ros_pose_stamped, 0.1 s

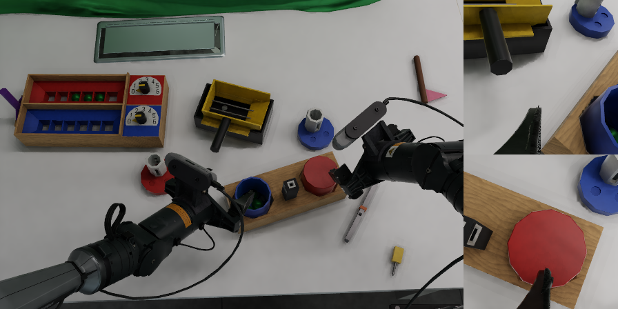R 279 -181 128, 40 29 -87, 62 -79 2, 83. L 246 41 112, 59 -57 -57, -58 -79 20, 86. Camera -13 15 858, 39 2 -92, -4 -100 -4
right_pose: {position: {x: 0.2785, y: -0.1812, z: 0.1277}, orientation: {x: -0.913, y: -0.318, z: -0.243, w: 0.072}}
right_gripper: {position: 0.0826}
left_pose: {position: {x: 0.2463, y: 0.0408, z: 0.1124}, orientation: {x: 0.856, y: -0.231, z: 0.404, w: 0.224}}
left_gripper: {position: 0.0857}

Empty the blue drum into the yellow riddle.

right_pose: {position: {x: 0.2786, y: -0.1813, z: 0.1276}, orientation: {x: -0.913, y: -0.319, z: -0.243, w: 0.072}}
right_gripper: {position: 0.0837}
left_pose: {position: {x: 0.2140, y: 0.0326, z: 0.1093}, orientation: {x: 0.782, y: -0.277, z: 0.513, w: 0.219}}
left_gripper: {position: 0.0861}
